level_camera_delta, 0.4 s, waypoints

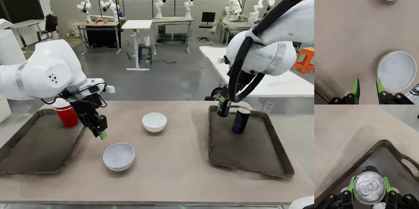R 305 397 663, -19 94 28, 83 0 56, 52. L -216 448 487, 23 97 -4, 83 -22 -52, 32. Camera 551, 0 54 84, 100 0 0

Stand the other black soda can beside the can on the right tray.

R517513507500500500460 L514505489500500500499
